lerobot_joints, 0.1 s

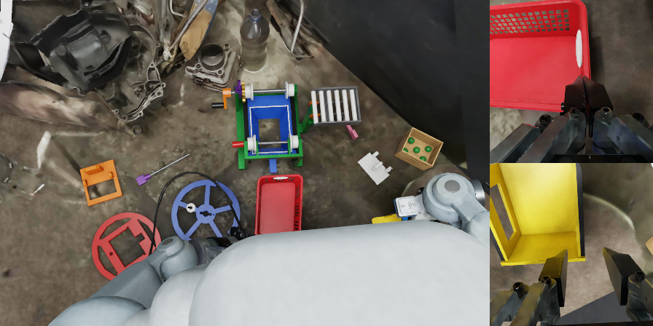R joints -99 39 26 113 -57 -24 -70, 171 -437 135, 1 -26 -97, 100 3 0, 34. L joints 82 -50 16 -97 23 -2 25, 132 -6 78, 13 -72 -69, -98 3 -21, 2. Camera 104 48 1194, 22 -2 -98, -9 -100 0
{"right_j1.pos": -99.4, "right_j2.pos": 39.0, "right_j3.pos": 26.1, "right_j4.pos": 112.7, "right_j5.pos": -56.7, "right_j6.pos": -23.9, "right_j7.pos": -69.9, "right_grip.pos": 34, "left_j1.pos": 82.1, "left_j2.pos": -49.8, "left_j3.pos": 15.7, "left_j4.pos": -97.4, "left_j5.pos": 23.4, "left_j6.pos": -2.2, "left_j7.pos": 24.5, "left_grip.pos": 2}

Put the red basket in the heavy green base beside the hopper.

{"right_j1.pos": -99.5, "right_j2.pos": 39.0, "right_j3.pos": 26.1, "right_j4.pos": 112.7, "right_j5.pos": -56.8, "right_j6.pos": -23.8, "right_j7.pos": -69.8, "right_grip.pos": 35, "left_j1.pos": 82.6, "left_j2.pos": -51.1, "left_j3.pos": 15.3, "left_j4.pos": -96.0, "left_j5.pos": 22.9, "left_j6.pos": -1.7, "left_j7.pos": 22.4, "left_grip.pos": 0}
